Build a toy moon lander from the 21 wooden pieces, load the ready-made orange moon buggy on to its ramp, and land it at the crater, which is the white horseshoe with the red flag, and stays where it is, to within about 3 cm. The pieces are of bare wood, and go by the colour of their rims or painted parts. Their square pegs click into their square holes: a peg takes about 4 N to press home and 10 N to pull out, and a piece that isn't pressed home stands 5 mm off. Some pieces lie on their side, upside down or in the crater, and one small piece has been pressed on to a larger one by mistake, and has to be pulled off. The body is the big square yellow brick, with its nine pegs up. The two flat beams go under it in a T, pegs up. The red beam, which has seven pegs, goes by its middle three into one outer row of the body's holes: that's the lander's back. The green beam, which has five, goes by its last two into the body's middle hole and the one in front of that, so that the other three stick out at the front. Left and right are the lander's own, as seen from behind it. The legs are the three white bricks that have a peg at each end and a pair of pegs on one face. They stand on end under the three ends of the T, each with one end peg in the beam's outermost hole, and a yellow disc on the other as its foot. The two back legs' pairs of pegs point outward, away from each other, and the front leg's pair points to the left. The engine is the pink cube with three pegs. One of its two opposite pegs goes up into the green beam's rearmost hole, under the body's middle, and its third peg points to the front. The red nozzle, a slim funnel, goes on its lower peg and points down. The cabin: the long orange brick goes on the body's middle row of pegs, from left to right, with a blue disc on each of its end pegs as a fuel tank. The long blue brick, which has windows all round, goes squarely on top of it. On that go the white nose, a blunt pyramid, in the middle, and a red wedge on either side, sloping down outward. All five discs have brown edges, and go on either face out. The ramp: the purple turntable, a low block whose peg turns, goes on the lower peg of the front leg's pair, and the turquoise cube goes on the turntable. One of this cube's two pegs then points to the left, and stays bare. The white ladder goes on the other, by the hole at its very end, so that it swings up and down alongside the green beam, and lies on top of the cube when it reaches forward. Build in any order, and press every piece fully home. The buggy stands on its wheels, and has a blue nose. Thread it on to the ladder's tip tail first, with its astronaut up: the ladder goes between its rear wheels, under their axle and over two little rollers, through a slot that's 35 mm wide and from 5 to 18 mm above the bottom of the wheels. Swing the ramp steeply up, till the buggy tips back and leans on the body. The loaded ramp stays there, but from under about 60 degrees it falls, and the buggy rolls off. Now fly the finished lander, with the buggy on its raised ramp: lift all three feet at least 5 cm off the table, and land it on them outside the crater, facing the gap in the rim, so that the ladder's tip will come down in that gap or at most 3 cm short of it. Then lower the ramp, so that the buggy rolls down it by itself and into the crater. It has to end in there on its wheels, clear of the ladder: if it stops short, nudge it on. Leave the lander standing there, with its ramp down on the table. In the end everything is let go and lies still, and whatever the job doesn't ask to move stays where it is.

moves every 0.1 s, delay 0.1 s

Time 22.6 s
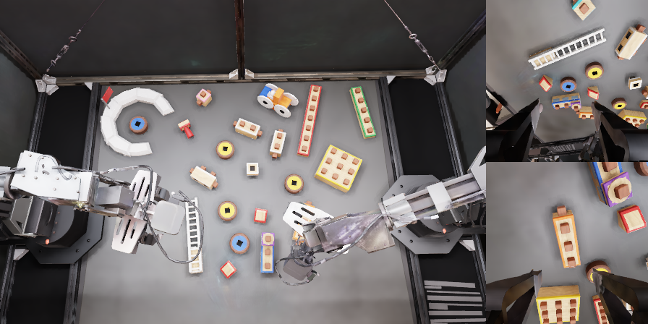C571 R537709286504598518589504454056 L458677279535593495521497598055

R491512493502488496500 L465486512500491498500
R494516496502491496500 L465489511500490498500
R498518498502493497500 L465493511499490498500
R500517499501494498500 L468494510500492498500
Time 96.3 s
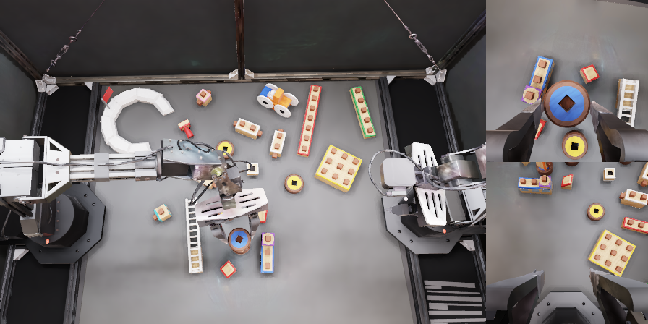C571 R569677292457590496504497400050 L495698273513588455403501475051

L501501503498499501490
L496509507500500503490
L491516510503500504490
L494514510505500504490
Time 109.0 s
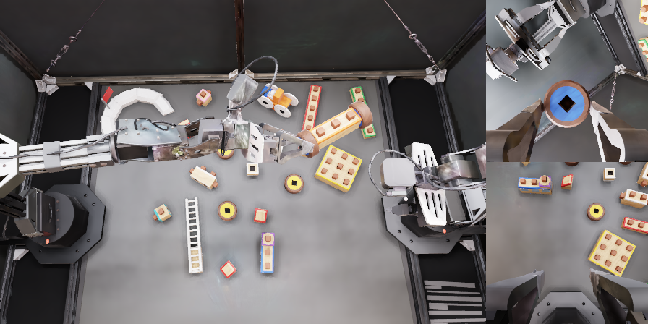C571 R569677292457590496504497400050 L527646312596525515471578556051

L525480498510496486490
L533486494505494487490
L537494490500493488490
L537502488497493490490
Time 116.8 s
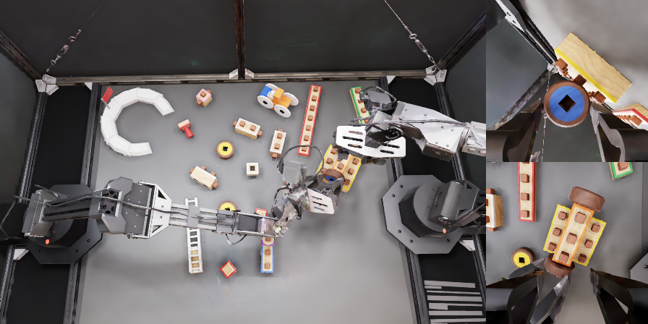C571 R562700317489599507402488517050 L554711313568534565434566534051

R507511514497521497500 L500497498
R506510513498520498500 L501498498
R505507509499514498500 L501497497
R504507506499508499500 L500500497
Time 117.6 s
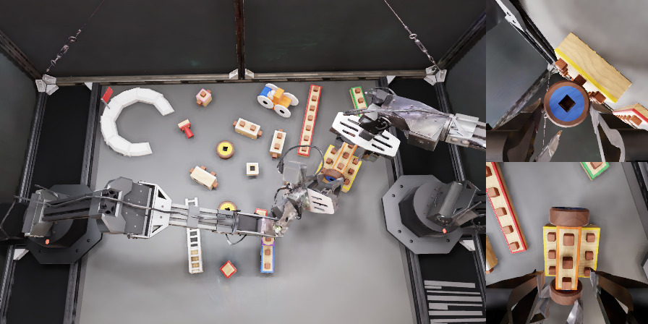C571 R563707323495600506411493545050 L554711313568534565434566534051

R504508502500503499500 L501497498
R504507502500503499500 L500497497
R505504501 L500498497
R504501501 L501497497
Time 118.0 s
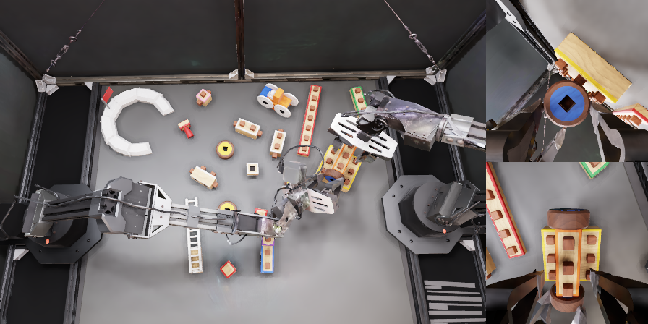C571 R563709323496600506412493548050 L554711313568534565434566534051

R504500500 L500498498
R503500501 L500497497
R504500501 L500499497
R503500501 L501498497
R503500501 L501498498
R504500500 L501496496
R503499501 L500497498
R504499500 L500498498
R504500500 L501496496
R503499500 L500497497
R503499500 L501496498
R504500500 L500498498
R503499500 L500498498
R503499500 L501497498
R503503500 L501497498
R504508501 L500498497
R504507500 L501497497
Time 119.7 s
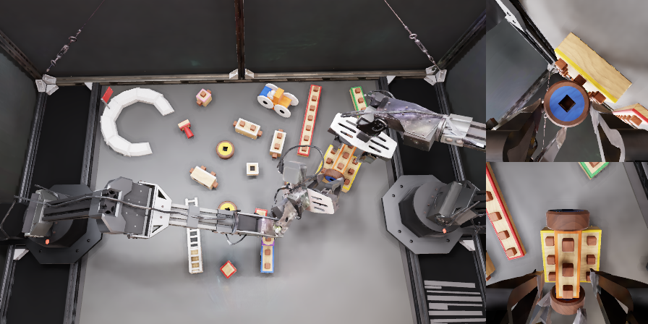C571 R563710323496600506413494548050 L554711313568534565434566534051

R504507501 L501498497
R504506500 L501498498
R505507500 L501497498
R504507500 L501496497
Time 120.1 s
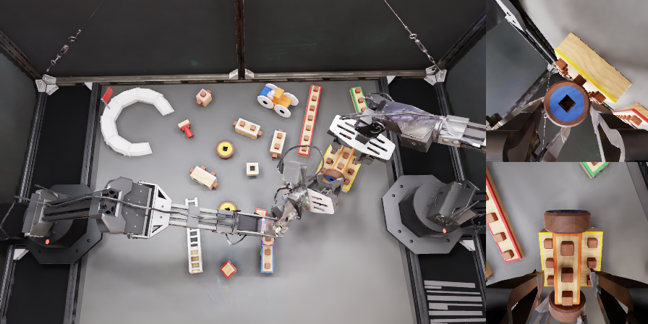C571 R564713323496600506413494548050 L554711313568534565434566534051

R504508500500500500500 L501497497
R505508501 L501498497
R504504500 L501496497
R504502500 L501497498
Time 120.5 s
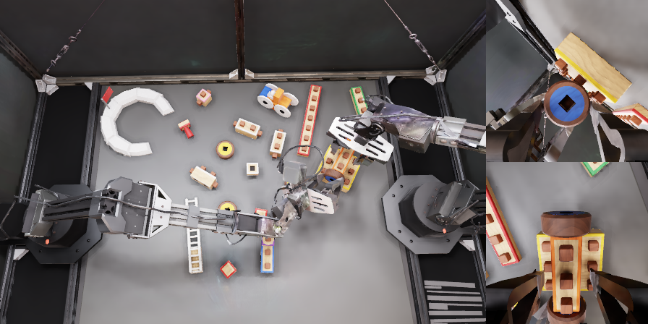C571 R564715323496600506413493549050 L554711313568534565434566534051

R503500500 L501498497
R504501500 L500498497
R504500499 L500499498
R502500499 L500500497
R504500500 L500498497
R503500499 L501497496
R503500500 L501498498
R504500499 L500497498
R502499500 L500498498
R503499500 L501497497
R503499500 L500499497
R503499500 L501497497
R503500499 L501498497
R502499500 L501497496
R504500500 L501497498
R503500499 L500499498
R503500499 L500497499
R503499499 L501497496
R503499499 L500499498
R502499500 L500497497
R504500499 L501497497
R503500499 L501498497
R503499500 L501497497
R503499500 L500499497
R503499500 L500498497
R503499499 L500498497
R503499499 L501497496
R503499499 L500498498
R503499500 L501496498
R503499499 L501497497
R503500499 L501497497
R503499499500500500460 L500497497
R503499499500500500460 L501497498
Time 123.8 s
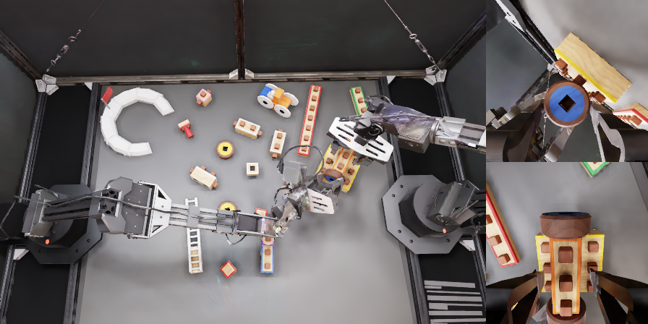C571 R564716324496600506413493549044 L554711313568534565434566534051

R503500500500501500462 L501497498
R502499500500500500470 L501496498
R503499499500500500470 L500498497
R504499500500501500470 L500497498
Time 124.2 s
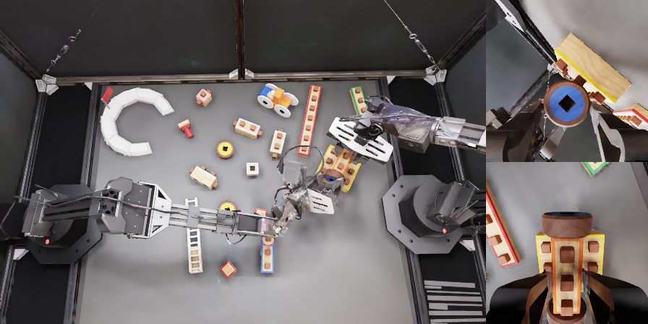C571 R564716324495600506413493549031 L554712313568535565434566534051

R503499500 L500498498
R504499500 L500497498
R503499499 L501497497
R503499499 L500498499
R503498500 L501497497
R503498499
R503498501 L501497498
R503498500 L501497498
R504498500 L500498499
R503499500 L501497499
R504499500 L501497498
R503498500 L500497499
R504498500 L501497498
R503498500 L500497499
R503498499 L501498498
R503499500 L501497498
R503498500 L500497498
R503498500 L500497498500500500514
R503498500 L501497498500500499506
R504498500 L501496498500500499505
R503498500 L501497498
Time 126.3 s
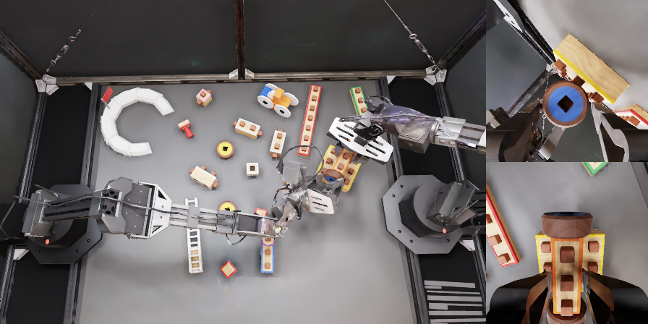C571 R564716323495600506413493549031 L554712313568535565433566534055

R503499500 L501497496
R503499500 L501495499
R503498500 L502495497
R503498500 L502496497
R503498500 L495490491
R503498500 L489486483500501499500
R504499500 L484481479
R505499499 L483480477
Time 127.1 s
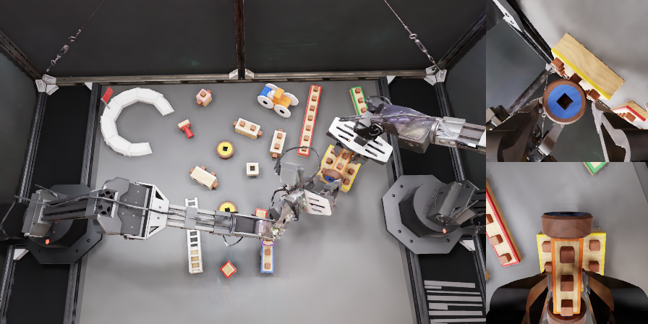C571 R563716323495600505414493550031 L551712311567536565432566534056

R504498500 L486468480
R504499500 L489456481500501497500
R503498500 L490450483
R504499500 L490450483
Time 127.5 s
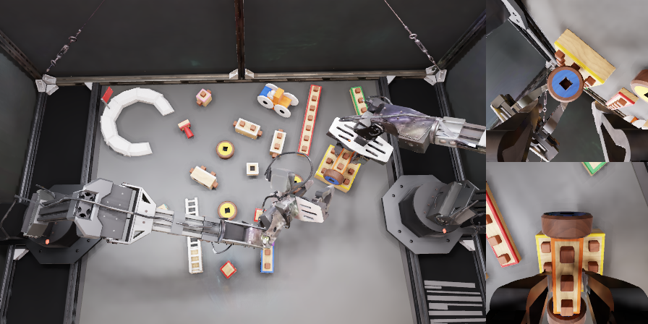C571 R564716323495600505413493550031 L546706307566537565432565533056

R503498501 L490451482
R503498500 L490450482
R504498500 L494463484500502498500
R503498500 L498476488
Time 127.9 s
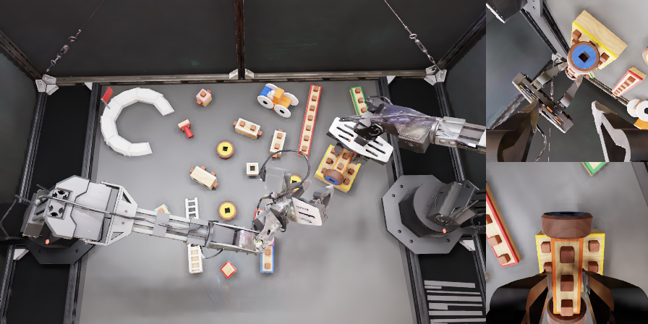C571 R564716323495600505413493550031 L542693303566536565432566533056

R504499500 L500485493
R504498500 L501486493501502498500
R503498500 L501486494501502498500
R504498501 L501486493501502498500
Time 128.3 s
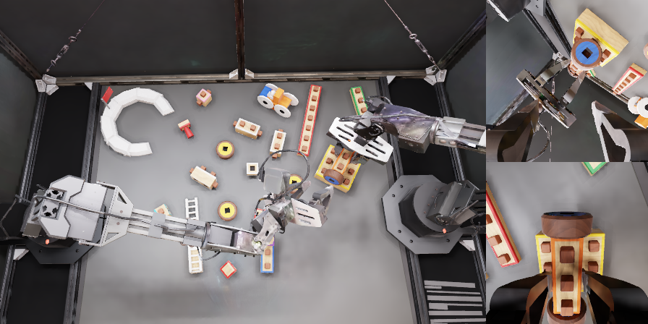C571 R564716323495600505413493550031 L541692303566537565432565533056

R503498500 L502484494501502497500
R504499500 L501486494501502498500
R503498501 L502487492500502498500
R503498500 L501486493500502497500
R503498500 L502486494500501497500
R503498500 L502486493501502497500
R503498500 L502484494501501497500
R503498501 L502485493500502497500
R503498500 L502486492500502497500
R502498500 L502485492500502497500
R503499500 L502485493500502497500
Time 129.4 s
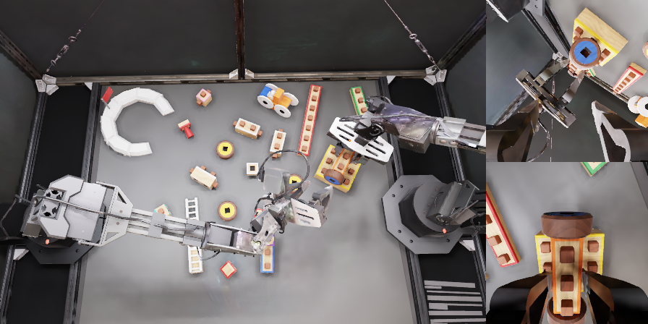C571 R564716323495600506413493549031 L541692303566537565431565533056

R502499501 L502486494500501497500
L502486494500502497500
L502487494500501497500
L502486494500501497500
L502485494500501497500
L502485492500502497500
L503485492500502497500
L503486493500502497500
L502485493500502497500
L502486494500501497500
L502486493500501497500
L502486493500502497500
L502486492500502497500
L503486493500501497500
L502485492500502497500
L503486492500502497500
L502487492500502497500
L502486494500502497500
L502486493500502497500
L502484493500502497500
L501484493500501497500
L499482495500501498500
L496480497501501499500
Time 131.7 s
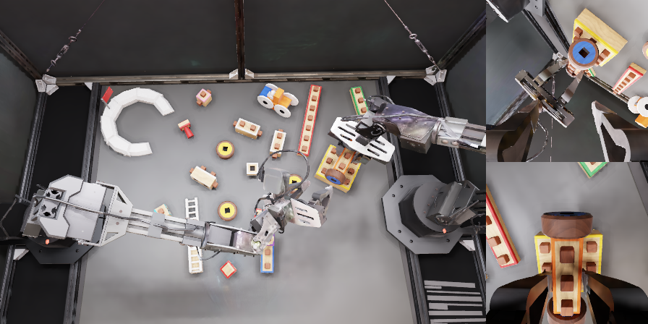C571 R565716324495600506413493549031 L541692303566537565431565533056

L492476497502501501500
L487474502503500503500
L483473503503500505500
L479470505503500506500
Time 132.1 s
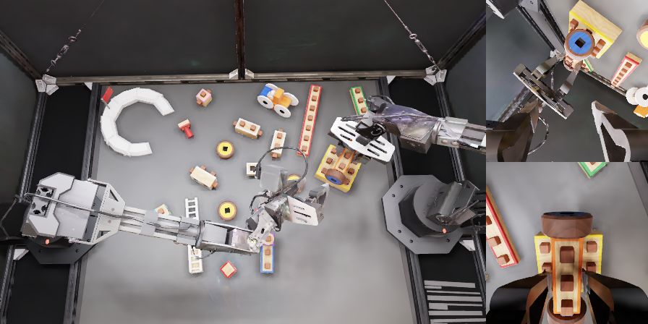C571 R565716324495600506413493549031 L538688304564539566428560534056

L475469506503500507500
L471470507503501508500
L467471509502501509500
L464470510502501511500
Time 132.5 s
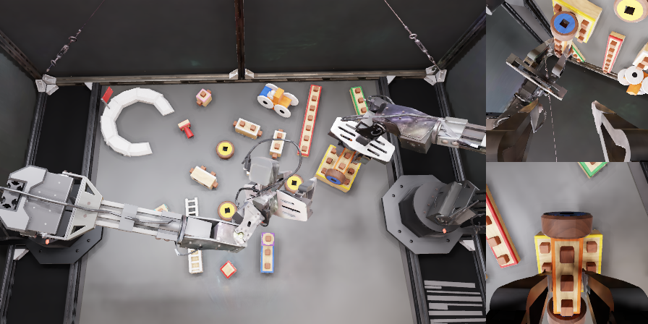C571 R565716324495600506413493549031 L529681306560544567422550537056

L461472510502501512500
L458474508501502513500
L455477506500503514500
L452477506500505514500
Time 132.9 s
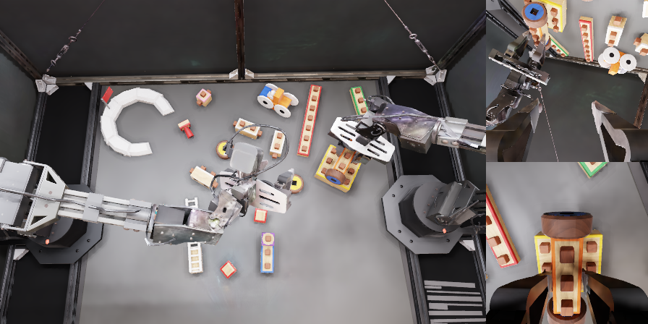C571 R565716324495600506413493549031 L515673309553552567415535540056

L450481504499506515500
L449483501498508515500
L447486499498509515500
L446489497497511515500
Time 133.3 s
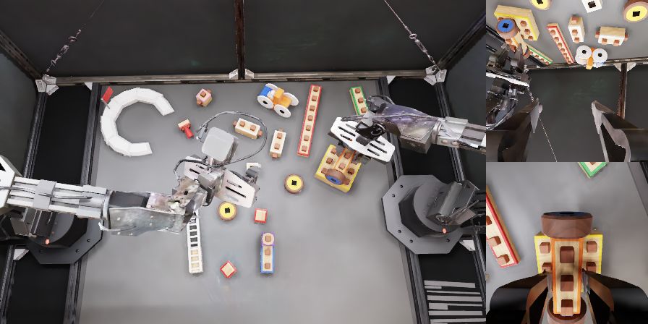C571 R565716324495600506413493549031 L497668309547563562414517547056

L447491494497512515500
L447495492497513515500
L448498490496515514500
L449499489495517513500
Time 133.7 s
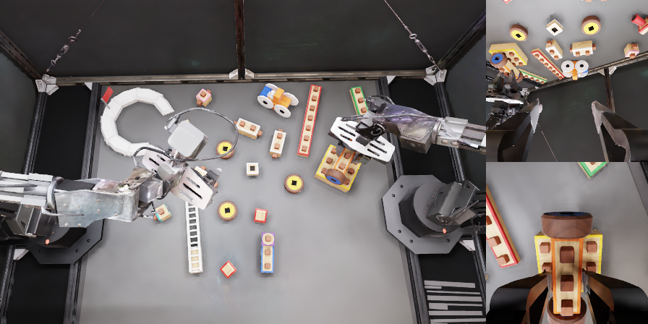C571 R565716324495600506413493549031 L478665307542574553420502560056

L451501487495517512500
L452504486496518511500
L455506484496519510500
L457507484495519510500
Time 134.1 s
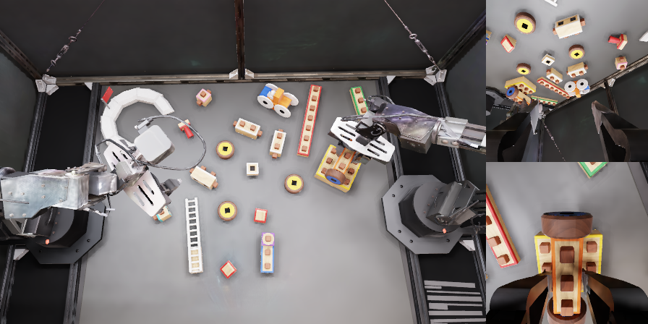C571 R565716324495600506413493549031 L460665302541582540436495577056

L460508483495520509500
L463509482496520507500
L466510481496519506500
L470509482496518505500
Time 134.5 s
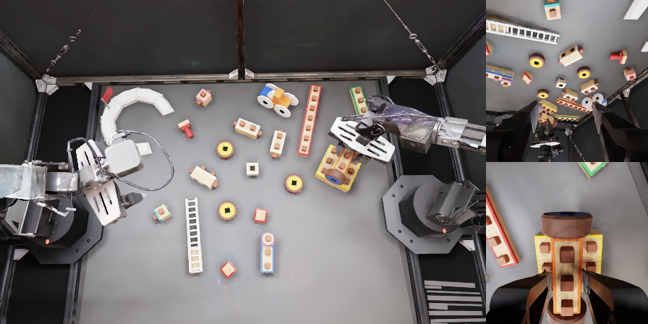C571 R565716324495600506413493549031 L447667297541587527456494589056

L474510483496517504500
L477509484497516503500
L479509486497515503500
L483507487497514502500
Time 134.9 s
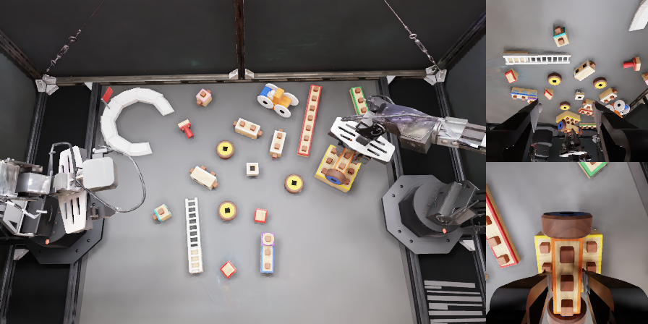C571 R565716324495600506413493549031 L435669290543590513479496598056

L487507489498511502500
L490506490498509501500
L494506492499507501500
L497504495499504501500
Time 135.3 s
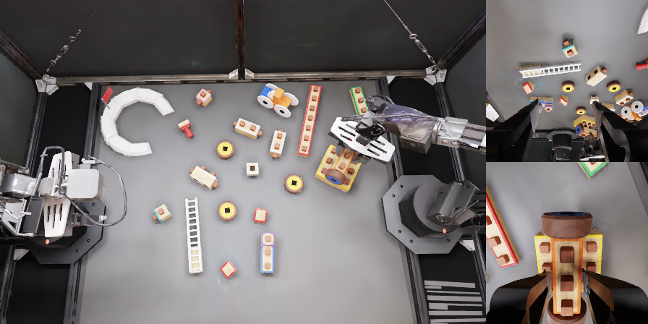C571 R565716324495600506413493549031 L429671287544590505493498600056

L501503496
L503503498
L503503499
L504501498
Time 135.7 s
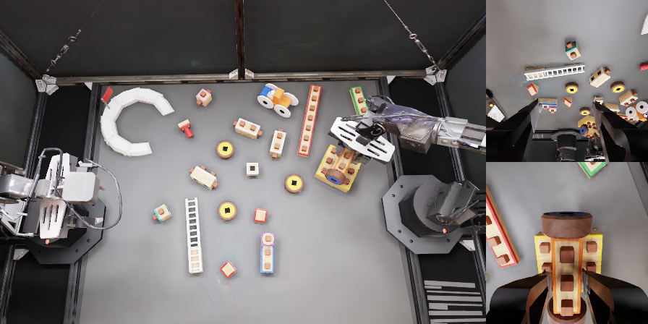C571 R565716324495600506413493549031 L428671286544590503495499600056

L505501499
L504501499
L504501499
L504502499
L504501499
L504502499
L504502498
L504502498
L504502498
L504502499
L504501499
L504502499
L504502498
L504502499
R498500496499498499490 L504502499
R497500494497497498490 L504502499
R494499492497496499490 L504501499
R492498491497496499490 L504501499
R493498493498497500490 L504501499
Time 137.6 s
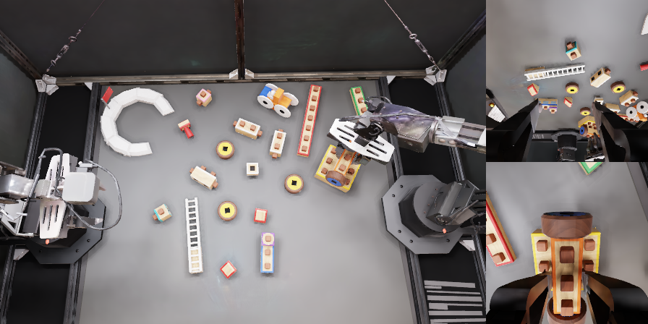C571 R565716322497600503412496548031 L428671286544590503495499600056

R496501495 L504502499
R498502495499499500490 L504501499
R499503496 L504501499
R499503496 L505501499
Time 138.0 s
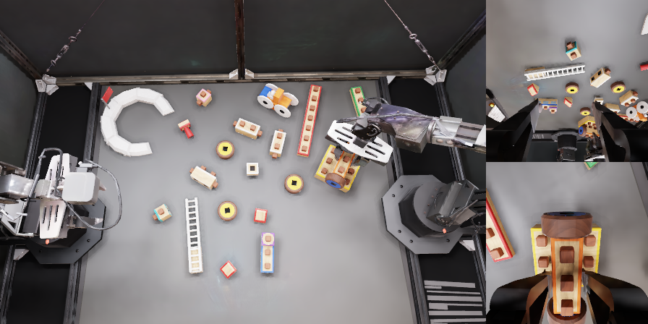C571 R564716321498600502412497547031 L428671286544590503495499600056

R498502496 L504501499
R500502495 L504501499
R499501496 L504501499
R500502496 L504501499
R499501496 L504502499
R499501496 L505502499
R500502496 L504502499
R499502496 L505502499
R500501496 L504501499
R500501496 L504502499
R499501496 L504501499
R500501496 L504501499
R499501496 L505502499
R499502496 L505502499
R500503495 L504501499
R499503495 L504502498
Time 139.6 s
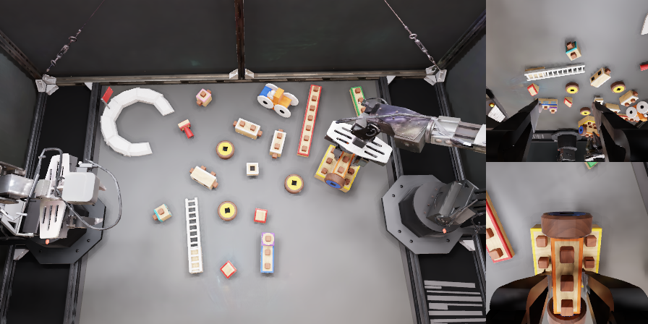C571 R564717321498600502412497547031 L428671286544590503495499600056

R498504495 L504501499
R498503494 L505501499
R499503495 L504502498
R500502495 L504503499
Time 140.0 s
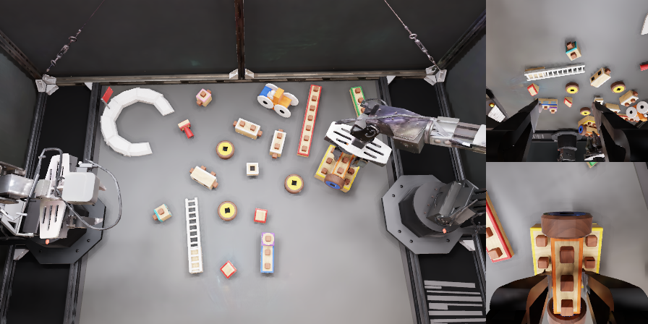C571 R564717321498600502411497546031 L428671286544590503495499600056

R500502496 L505501498
R499501496 L504502499
R499501495 L504502499
R500502495 L505501499
R500501496 L504502499
R499501496 L504502499
R499501496 L504502499
R500501495 L504501499
R499501496 L504502499
R499501496 L505501499
R497500497 L505502499
R495500500 L505502499
R496501498 L504502499
R497503497 L505501499
R500505496499500500490 L504502499
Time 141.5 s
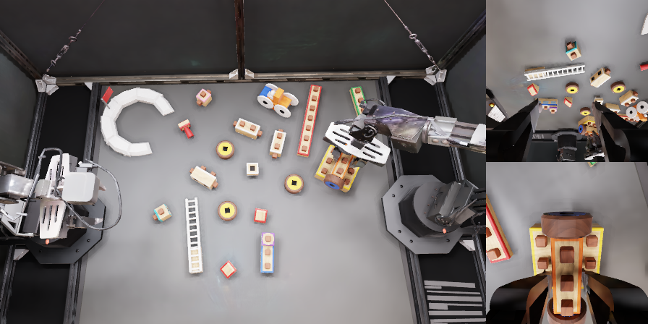C571 R564718321499600501411498546031 L428671286544590503495499600056

R500507496 L505502499
R502508497 L505501499
R501507497 L505501499
R502506496 L505501498
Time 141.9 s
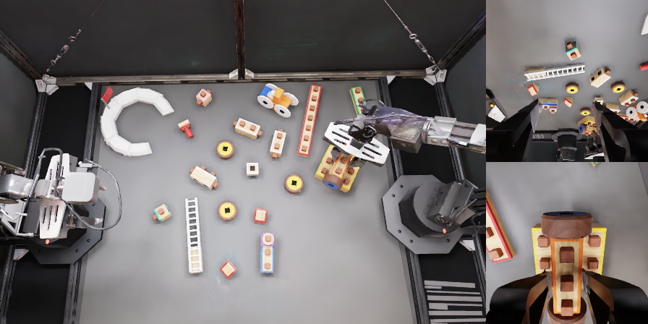C571 R563718321498600502411497546031 L428671286544590503495499600056

R501506496 L504503499
R502506496 L504502499
R502506497 L504502499
R502506496 L504501499
R503507496 L504502498
R502506496 L504502499
R502506496 L505502499
R502506496 L504502499
R502506495 L504502499
R502506496 L504501499
R502506496 L505502499
R499496498500500500490 L505501499
R495485501501500502490 L504502499
R497485499 L504501499
R498486499502500501490 L504502498
R499492497 L504502499
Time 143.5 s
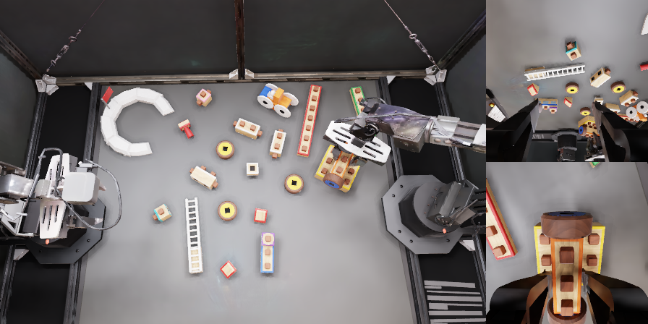C571 R563716321497600502411497546031 L428671286544590503495499600056

R498494498 L505501499
R497496499 L505501499
R496496500 L504502499
R496497499 L504502499
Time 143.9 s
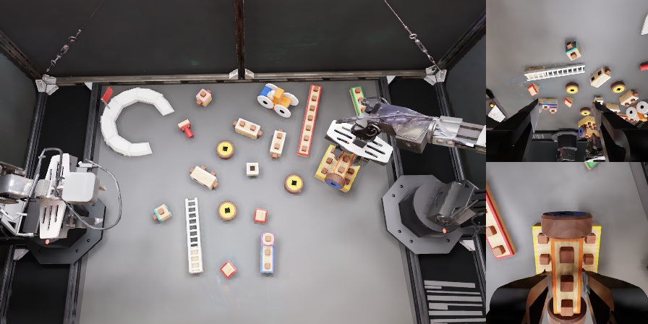C571 R563715321498600502411497546031 L428671286544590503495499600056

R497497499 L505501499
R496496500 L504502499
R496497499 L504501499
R496497499 L504502498
R496497499 L504501499
R496497499 L505501498
R497497499 L504502499
R496497499 L504501499
R496497499 L504502499
R496496500 L505502499
R496496499 L504502499
R497497499 L505501499
R498500498499500501490 L505501499
R499503497 L504502498
R501506497498501499490 L504502499
R503508496 L504501499
R503508496498501499490 L504502499
R502508497 L504502498
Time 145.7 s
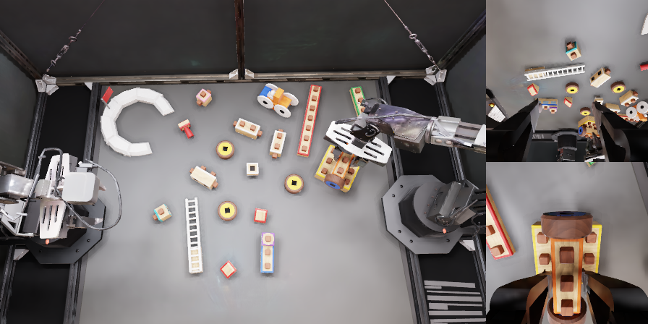C571 R563716320498600501412498547031 L428671286544590503495499600056

R502506498 L504502498
R502504497 L504502499
R502503498 L505501498
R501502498 L505501498
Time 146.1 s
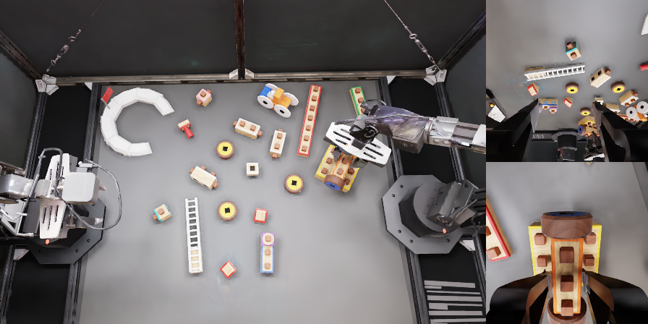C571 R564717320499600500412499547031 L428671286544590503495499600056

R501501498 L505501499
R501501498 L505501499
R501502498 L504502498
R501501498 L504501499
R501501498 L505501499
R501501498 L504502499
R501501498 L504502499
R501501498 L505501499
R501502498 L505501499
R501502498 L504501498
R500502499 L505501499
R500501500 L505501499
R499501501 L505502498
L504501498
L504502499
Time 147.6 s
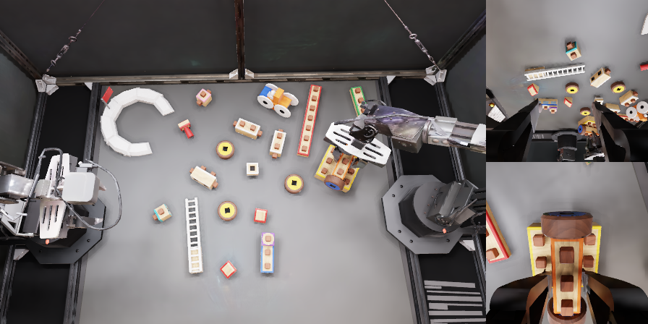C571 R564718320499600500412499547031 L428671286544590503495499600056

R498500501 L504502499
R498499500 L504502499
L505501498
L504502499
L505501499
L504501498
L504502498
L505502498
R498499501 L504502499
L505502499
L504502498
L505501499
R500500499501499501490 L505501499
R498498498502499502490 L504502499
R500502497 L504502499
R502506497500499500490 L505502499
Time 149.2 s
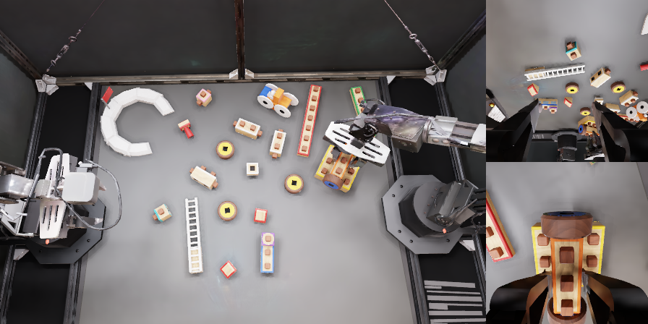C571 R563717321498600501412498547031 L428671286544590503495499600056

R502506496 L505502499
R503507497 L504501499
R503507497 L504501499
R504506497 L504501499
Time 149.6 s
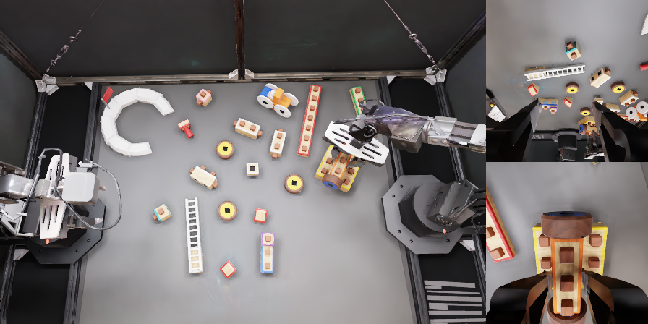C571 R562718321497600501412496547031 L428671286544590503495499600056

R504506496 L504502499
R504505496 L505501499
R504505497 L505501499
R503505496 L504501499
R503505496 L505501499
R503505496 L504502499
R504505497 L504502498
R504505496 L504502499
R504505496 L504501499
R503505497 L504501499
R504506497 L505501499
R504506496 L505501499
R500495499500500500490 L505501499
R496485502502499502490 L505501499
R500485500500500501490 L505501499
R502488499 L504502499
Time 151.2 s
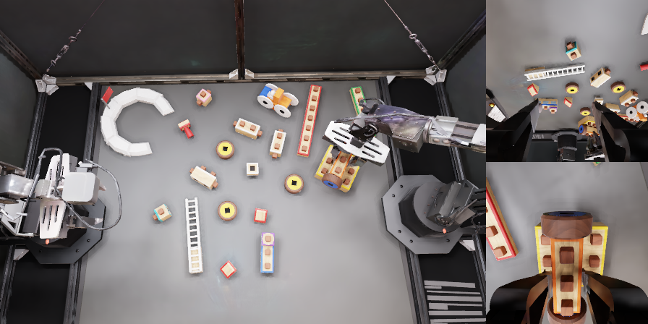C571 R562716321496600502411496546031 L428671286544590503495499600056

R503493498 L504502499
R502496499 L504502499
R501498500 L504501499
L504502499
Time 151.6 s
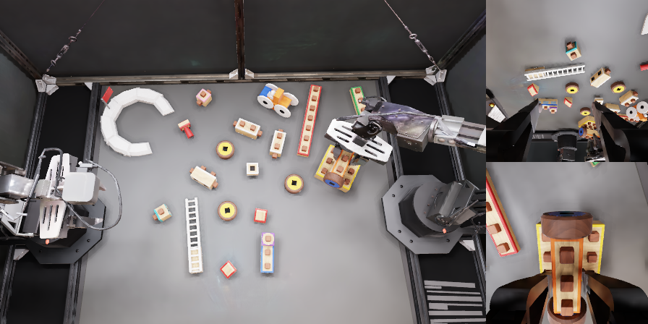C571 R562714321495600501412495546031 L428671286544590503495499600056

L504502499
L504501499
L504502499
L504502499
L504501498
L504502499
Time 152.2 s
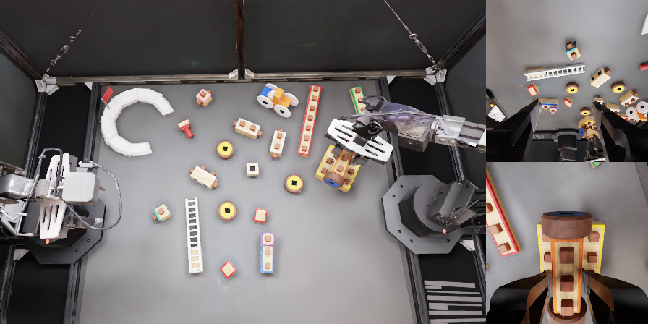C571 R562714321495600502412495546031 L428671286544590503495499600056

L504502499
L504501498
L504501499
L504502499
L504501500
L504501499
L503502499
L504502499
L504500499
L504502499
L504502499
L503502499
R502504498499501499490 L503502499
R503507497498501498490 L504501499
R503508497497500498490 L504501499
R502508497498500498490 L504501498
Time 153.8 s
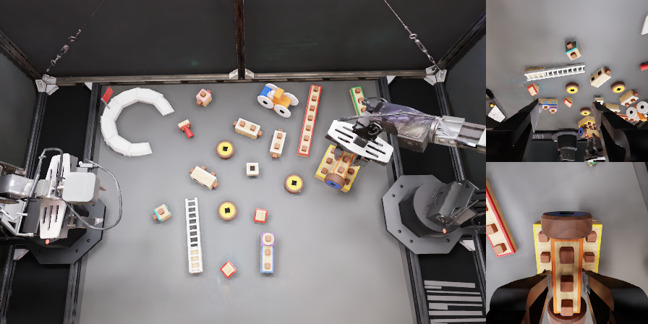C571 R563715320496600500412497547031 L428671286544590503495499600056

R501507498 L504501499
R502507498499500498490 L504501499
R502508499 L504501499
R501506499499500499490 L504501499
